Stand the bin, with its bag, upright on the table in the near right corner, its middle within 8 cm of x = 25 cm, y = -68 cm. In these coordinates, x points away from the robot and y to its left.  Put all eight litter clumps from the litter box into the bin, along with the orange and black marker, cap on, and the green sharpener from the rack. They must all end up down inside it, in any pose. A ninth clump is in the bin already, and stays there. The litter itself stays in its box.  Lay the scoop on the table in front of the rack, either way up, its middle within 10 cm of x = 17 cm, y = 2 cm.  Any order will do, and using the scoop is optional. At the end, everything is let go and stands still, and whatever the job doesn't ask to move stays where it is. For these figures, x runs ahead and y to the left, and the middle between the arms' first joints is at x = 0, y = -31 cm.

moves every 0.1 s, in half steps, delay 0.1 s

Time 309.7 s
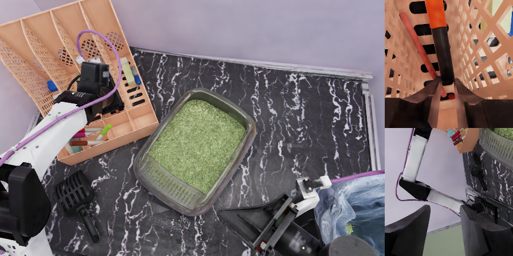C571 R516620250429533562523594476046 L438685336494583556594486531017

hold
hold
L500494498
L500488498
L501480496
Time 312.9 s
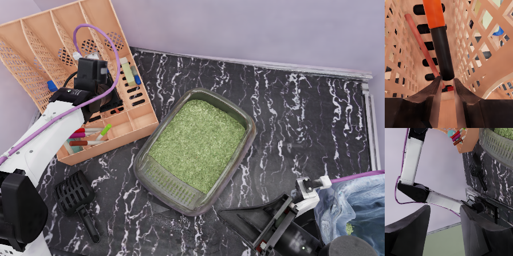C571 R516620250429533562523594476046 L438680335493582556594487531015

L511526480493502493490
L512522484493502493490
L510520488495502495490
L511524490495502495490
L510522488495504495490
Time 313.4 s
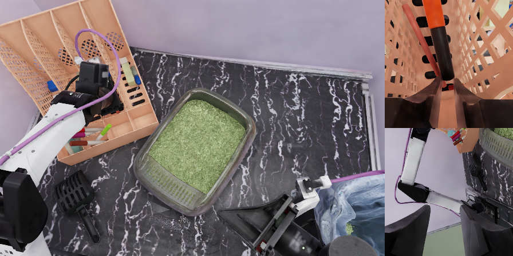C571 R516620250429533562523594476046 L439683333493584555594486532015

L511520490495504495490
L511518490495504495490
L509516493495502497490
L509516491495502497490
L507516491495502497490
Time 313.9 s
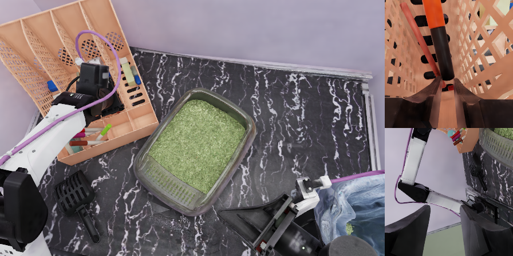C571 R516620250429533562523594476046 L439684333494584555594486532015

L507516491495502497490
L505512493
L504508497
L502506498
L502506498
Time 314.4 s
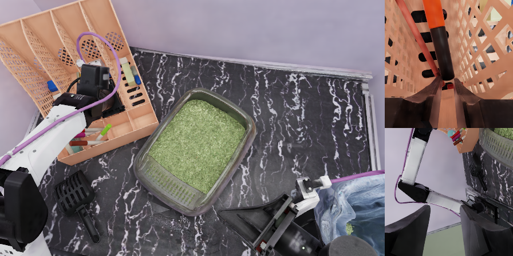C571 R516620250429533562523594476046 L440685332496584554594484531015

L500506498
L500506498
L498506498
L498504500
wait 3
L498502500498500500514
L498502500498500500508
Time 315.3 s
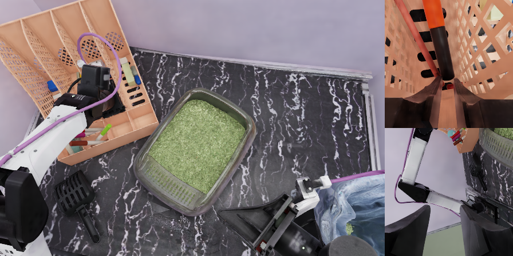C571 R516620250429533562523594476046 L440685332496584553594484531015

L500500500498500500507
hold
hold
hold
hold
hold
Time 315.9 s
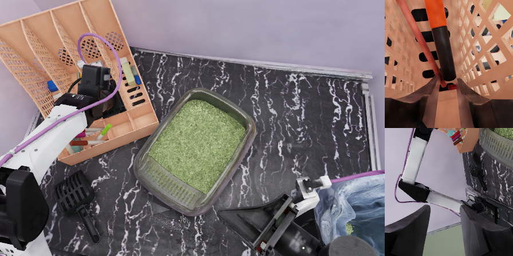C571 R516620250429533562523594476046 L440686332496585553594485532023

hold
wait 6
L498496502
L497496505500500502500
L495496507501498504500
L493496509
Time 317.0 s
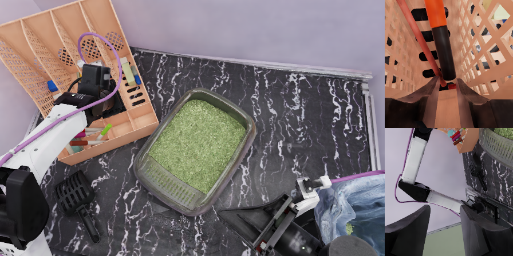C571 R516620250429533562523594476046 L440685332496585552594486532023

L493500509499498504500
L491500509
L492502511
L492504511
L494506511
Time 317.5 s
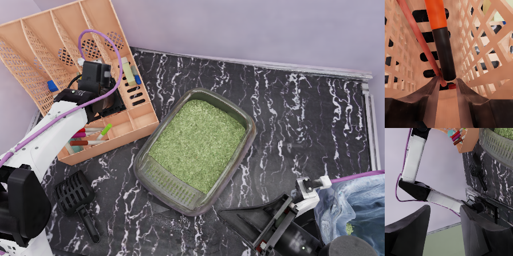C571 R516620250429533562523594476046 L440685332495586550594487532022

L494508511
L494508511
L494506511
L495506511
L495506511
L495504511
L495504511
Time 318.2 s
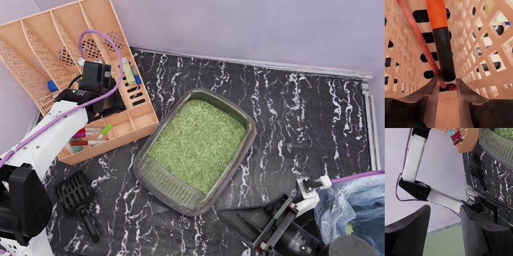C571 R516620250429533562523594476046 L439686332494586550594487532022

L497504510
L499504508
L499504506
L501502504
L500504500
hold
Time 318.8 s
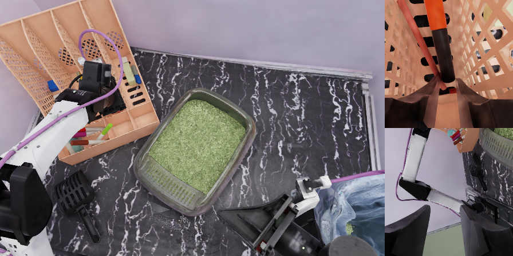C571 R516620250429533562523594476046 L439686334494585552594487532022

L499504496
L499504496
L499504496
L499504496
L499502496
L499504496
L499504496
L499504496498498500478
L499504496498498500478
L499504494498500500482
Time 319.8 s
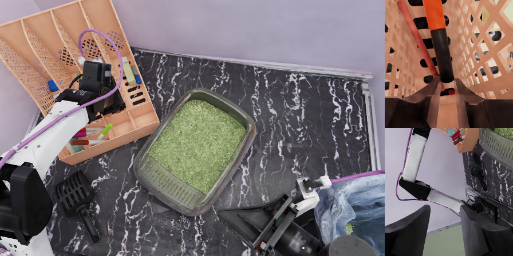C571 R516620250429533562523594476046 L439686335494585553594487532018

L499504492496500501482
L499504492496500501482
L499504492
L499504492
L499502492
L499504492
L499502492
L499502492
L499502492
L499502492
L499502492
L499502492
L499502494
L499502494
L499502494
L499502496
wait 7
L500490498500498502490
L502480498
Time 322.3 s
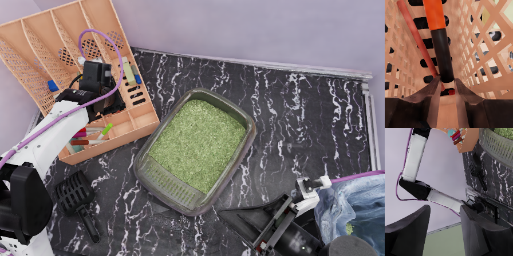C571 R516620250429533562523594476046 L439686334494585553594487532018

L502468498502498502490
L498454502507496503490
L499456506508496503490
L499456510510498503490
L500456514512498500490
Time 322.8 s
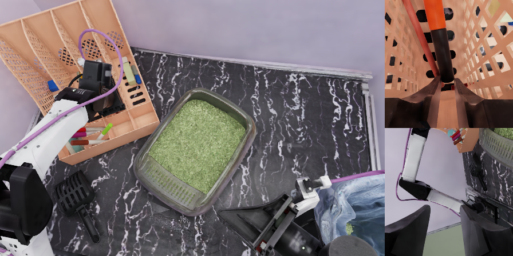C571 R516620250429533562523594476046 L439686332492587549593489534018

L500458514512498500490
L500456516512498500490
L501456518514498500490
L501458518514498500490
L501460520514498500490
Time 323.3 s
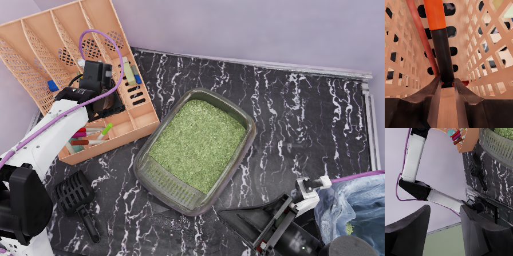C571 R516620250429533562523594476046 L439685330492588547593490534018

L499462524516498500490
L501468524514500500490
L501476522512500498490
L503488520510500499490
L504494516508500499490
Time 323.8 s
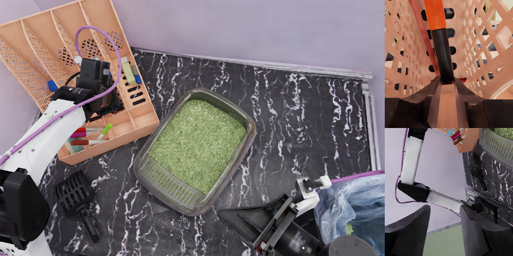C571 R516620250429533562523594476046 L439681332491586551593489534018

L504496514
L501498508
hold
hold
hold
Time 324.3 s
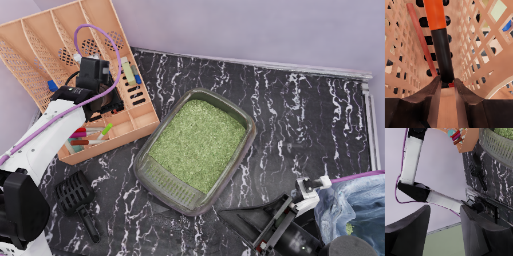C571 R516620250429533562523594476046 L439680334491584553593488534018

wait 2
L499484492499498504490
L498468488499496506490
L497434476500492514490
L495402466501488520490
L500374447501486522490
L504360433503484524490
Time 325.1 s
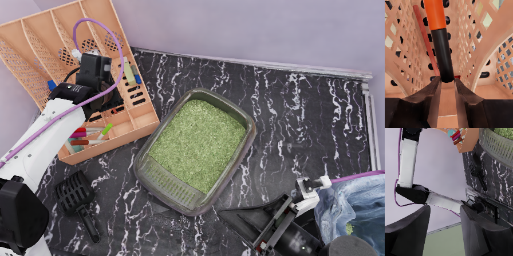C571 R516620250429533562523594476046 L440669332484582556593493536018

L513366405505486520490
L518378384505490518490
L527398367501498504490
L534420358495504493490
L542456357484516476490
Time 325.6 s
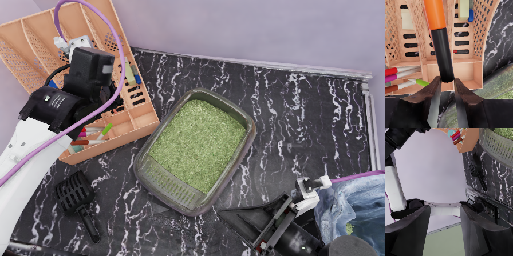C571 R516620250429533562523594476046 L449637315482573566593491535018

L551482361476524463490
L561502366471532452490
L574508368470538446490
L582506369469542442490
L588500370471544440490
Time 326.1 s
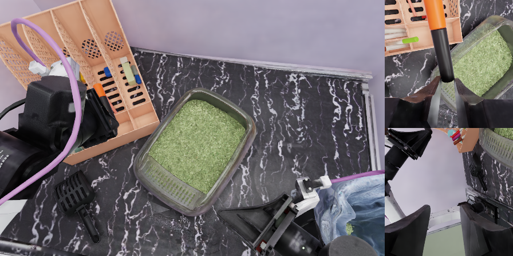C571 R516620250429533562523594476046 L459626290517576563591464519017

L592494369471546438490
L594490369471548438490
L597486373473548437490
L597480377474548435490
L600478380476548433490
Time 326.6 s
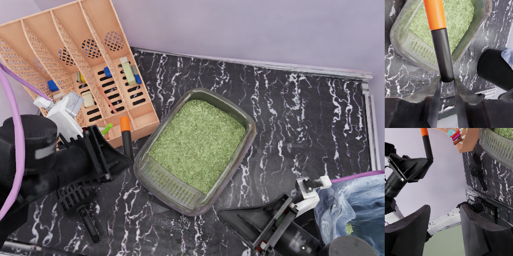C571 R516620250429533562523594476046 L471621269553569549578438503017

L600474382476546433490
L609482399474544431490
L617490416472540429490
L620506446470534434490
L619516469471528438490
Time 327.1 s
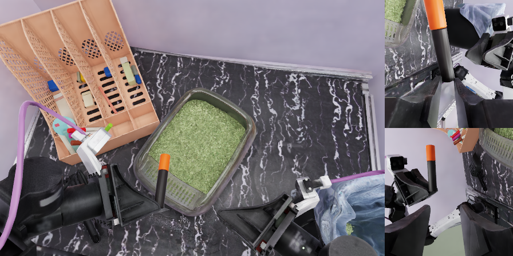C571 R516620250429533562523594476046 L489620251584547527549413498017

L601510487476520447490
L585506500480514456490
L555500504486510470490
L533500501491508481490
L516506498494508489490
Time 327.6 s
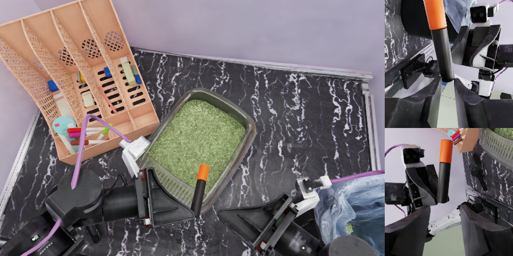C571 R516620250429533562523594476046 L502619250594527519527404504017

L511518494493510497490
L509528493492510499490
L507532493490510501490
L507532495490508503490
L503522495492506503490
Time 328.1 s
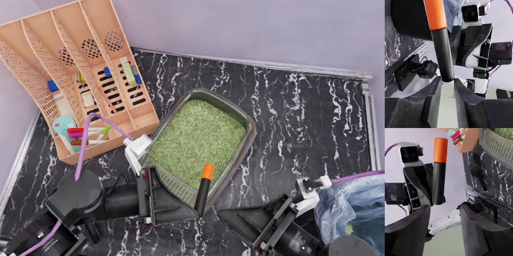C571 R516620250429533562523594476046 L503620249595525516525403505017

L502508498
hold
hold
hold
hold
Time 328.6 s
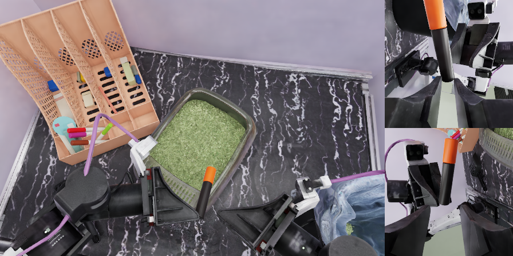C571 R516620250429533562523594476046 L503621249596526513525403506017

hold
R490508516493498505500
R478516531485498508500
R470522543481498509500
R464514544483496511500
R462490534494496511500
R462476528502496512500
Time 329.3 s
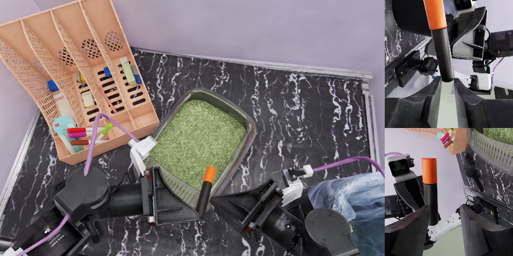C571 R513629256429541558522590463046 L503621249596526513525403506017

R465472523506496511500
R467478521507496509500
R474480516507498507500
R483482511505498505500
R491482505
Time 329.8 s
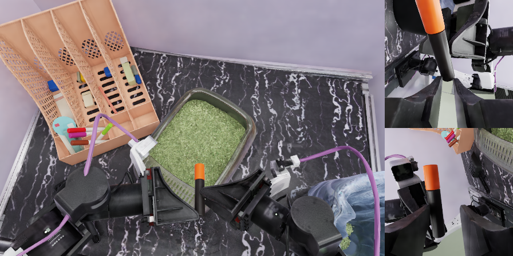C571 R508628259427538556520591465046 L503622249596526514525403506016

R495482507
R495482507
R495482507
R497484507
R497486505
R498492502
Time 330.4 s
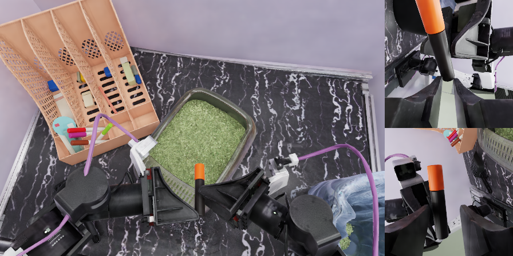C571 R508626260426536557519592466046 L503622249596526514525403506015

hold
hold
hold
R500502498500500498460
R500500498500500498460
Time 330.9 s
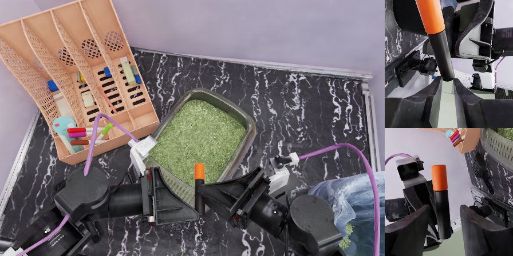C571 R508626260426536557518592466025 L503622249596526514525403506015

R500500498500500498468
R500502498500500498483
R499502496500500498483
R499502496500500498483
hold
R499502496
R499502496
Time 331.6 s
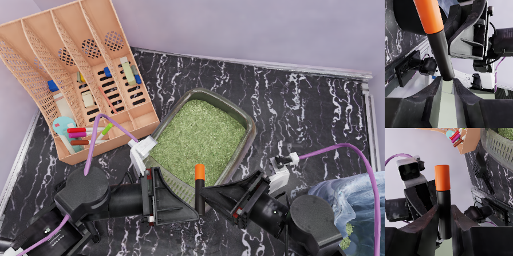C571 R507626260427536558518592466018 L503622249596526514526404506015

R499502496
R499502496
R499502496
R499502496
R499502496
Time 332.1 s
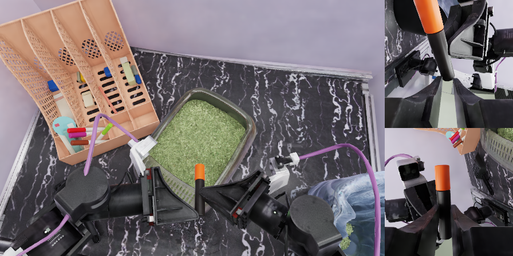C571 R507626260427536558519592466018 L503622249596526514526404506015

hold
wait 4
L500500500502500500531
L500500500502500500531
L500500500502500500529
R505498503
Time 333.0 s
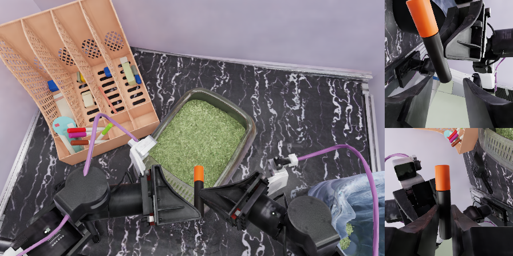C571 R507626259427537557520592465018 L503621249596525514525403505045

R505496505
R505496505
R503496506
R503496504
R503496504
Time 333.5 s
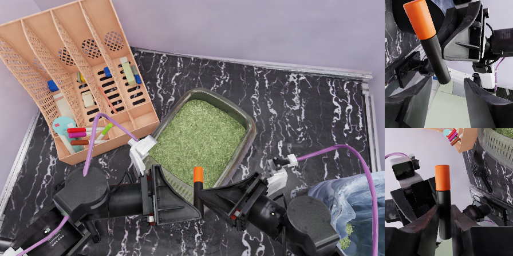C571 R507626259426537557519592465018 L502621249596525514525403504045

R503496504 L473496496
R503496504 L446490492
R521482489 L411490503500494512500
R540470472 L387496516499490524500
R567458460508494487490 L397518539500484542500
R584458449510490472490 L413530557500482555500
R583474460515482453490 L429544567501480564495
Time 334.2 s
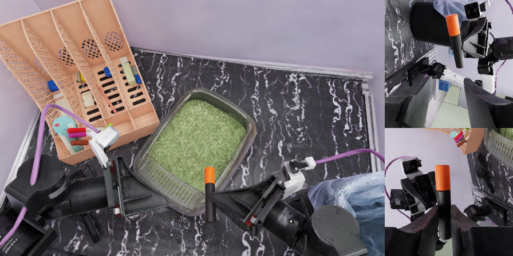C571 R516618257428534561521594472018 L486617257590535527536407502045

R576488467520476441490 L429564579498474571495
R570506470521472432490 L422574586499468575494
R570520470518470429490 L416570587501466575500
R573526473516472427490 L412562590503464574500
R575524473518472427490 L411556594505462574500
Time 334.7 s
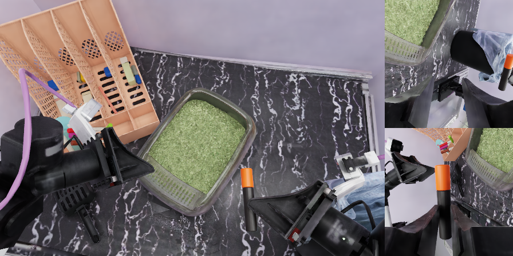C571 R531610255436545563555584496018 L476625274564564542568427507040

R577520473520472426490 L409552596505462576500
R581516476520474426490 L407550596507460576500
R584516480521476424490 L405548597507460576494
R584514482521476424490 L404546593509460574494
R586514481521478424490 L405542595509460576493
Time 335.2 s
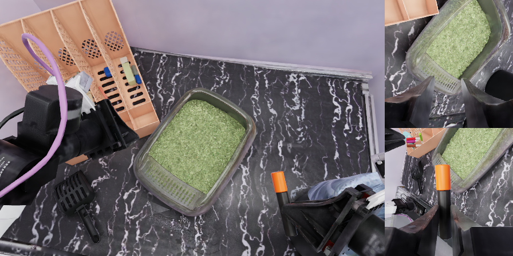C571 R545607253449555566582553520018 L462633293523580556589460521034

R588510483522478426490 L407538594509460576500
R610510480513492425490 L401540609502464568493
R628508473509504426490 L392544623494466559495
R636512464494528442490 L392554633479476539491
R633516454484546458490 L386562634469482523494
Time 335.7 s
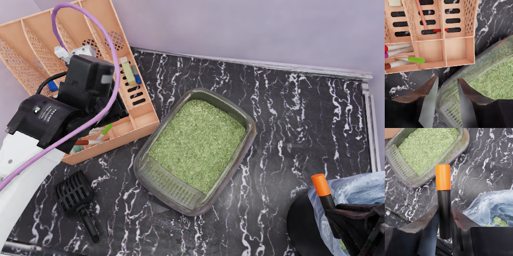C571 R565606252472562574596512527018 L450641317485580559593491537026

R624520448474560477490 L403580599467490511493
R616522447470568488490 L430596559466498505500
R609534446467574495490 L465596509470502502500
R606546448466576501490 L490578499480504499500
R589600457462568505490 L499546494490504499500
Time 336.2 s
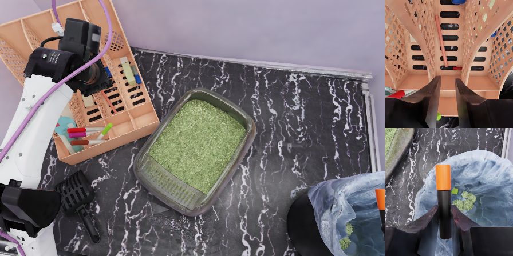C571 R587607245507570571599501489018 L436656334478586546591500542020

R574646465461558508490 L499528494494502499500
R545686475461540510490 L499514496
R529684488471526506490
R520664495480516503490 L499504496
R514652498486512500490 L497504494
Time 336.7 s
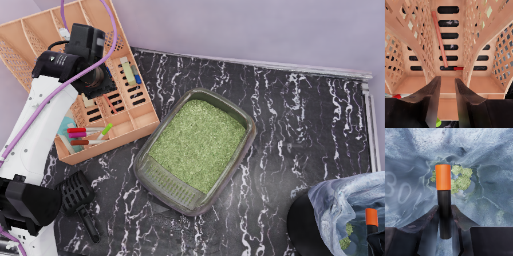C571 R594640238515586549595502468018 L436659334479587545591501541020

R510638499488510500490 L497504494
R508632497488508500490 L497504494
R506616497490508499490 L497504494
R504608499490506499490 L497504494
R504592501490506499490 L497502494
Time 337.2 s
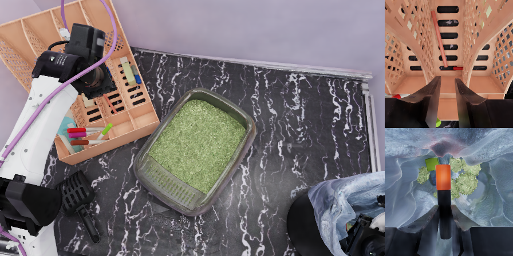C571 R594666236513590541594502466018 L436660333480587545591501540020

R504580499492506501490 L497500496
R504550499494506499516 L497500496
R502530498496506499516
R501516496494506499515
R499516490492506501500
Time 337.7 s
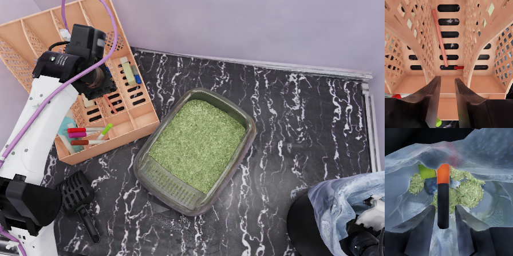C571 R595673238514590542594501466033 L436660333479587544591501540020

R496518484488506502500
R493518483488506502500
R493518483488504502500
R494514485490504501500
R496510486492502503500
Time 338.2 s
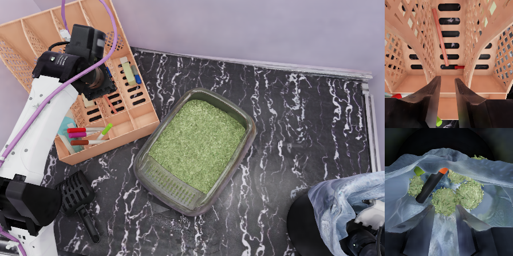C571 R595675238515591540593500464033 L436660333479588544591501541020

R496506488
R497502490
R497502494
hold
hold
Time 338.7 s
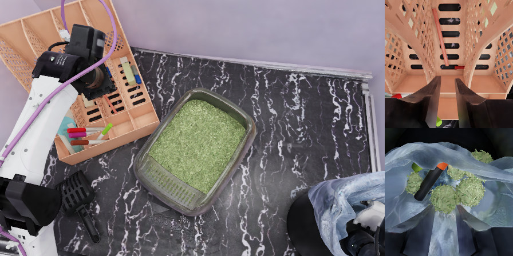C571 R595676236514592537593500464033 L436660333479588544591501541020

hold
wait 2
R501472504504500499500 L500510498498498502500
R503444506506500497500 L499524496494496503500
R504398512511500494500 L499542492491496505500
R509356523521500491500 L498556488489494510500
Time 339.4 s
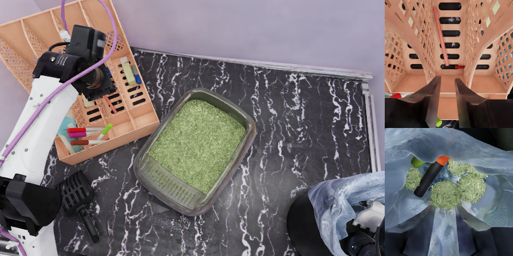C571 R594673235514592536593500463033 L436661332479588543591501542020

R510326527525500490500 L498570488487494510500
R507318519525500490500 L499574492488494512500
R503320506519500493500 L499568504495496509500
R497324494517500493500 L501570510497498508500
R494334485514498496500 L503572510499500506500
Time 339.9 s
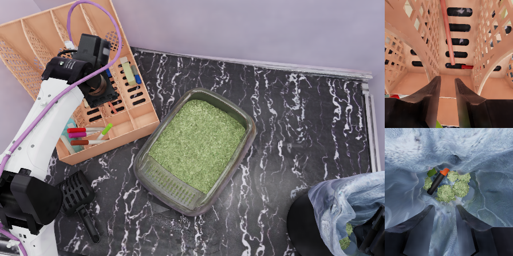C571 R597634242522582553593499463033 L434672328475591535589507544020

R491346483512498498500 L504564516503500506500
R491378483506498499500 L504558516505500505500
R489402483504496499500 L505550518505500505500
R488432486 L505536518505500505500
R490448487502496502500 L505524518505500505500
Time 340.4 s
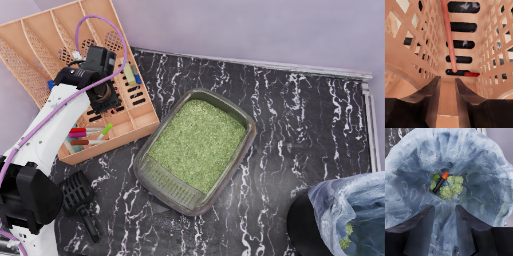C571 R597613241524578557593500462033 L435678329475591535589507544020

R493468491 L504522514503500506500
R495480495 L503522510501500506500
R498484498 L503522506
R498484502506496497500 L503516504
R501482504506496497500 L502504502
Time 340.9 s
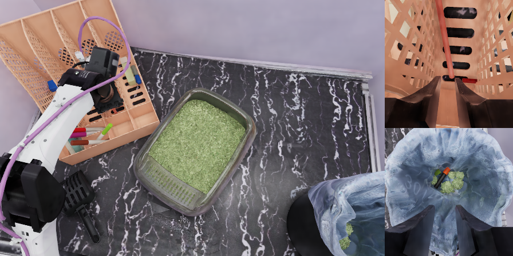C571 R596612239522580556593501462033 L435681330473590535589509544020

R501480504508496497500
R501482504508496497500 L498496500
R501488504506498497500 L500496500
R500494502 L500496500
R500494502
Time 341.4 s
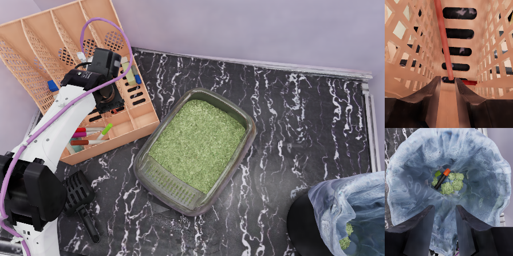C571 R596610239522579557593501463033 L435681330473589536589509545020

R500494502 L500496500
R500494502
R500494502
R500494502
R500494502
R501496504
R501498504
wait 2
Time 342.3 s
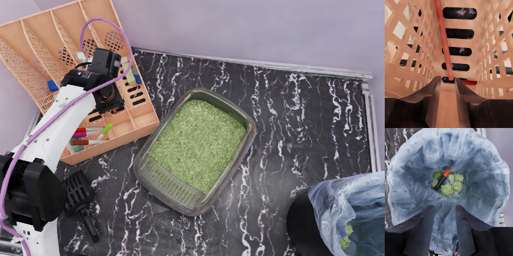C571 R596609240523578559593500464033 L435681330473589536589509545020

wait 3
L502502500
L504508501
L506514501
L507518503
L507522503
L506526501
L506530501
L504534497
